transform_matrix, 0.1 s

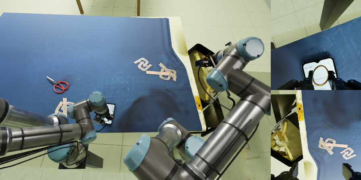R 375 -407 419, 46 1 -89, 0 100 2, 88. L 229 160 35, -1 0 -100, 35 93 0, 35. Camera -120 -37 1059, 49 0 -87, -1 -100 0
right matrix: -0.886 0.002 0.463 0.375 0.010 1.000 0.015 -0.407 -0.463 0.018 -0.886 0.419; gripper: 0.088
left matrix: -0.935 0.355 -0.007 0.229 0.355 0.935 0.004 0.160 0.008 0.001 -1.000 0.035; gripper: 0.035

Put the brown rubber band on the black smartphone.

left matrix: -0.935 0.355 -0.007 0.227 0.355 0.935 0.005 0.160 0.008 0.002 -1.000 0.024; gripper: 0.000
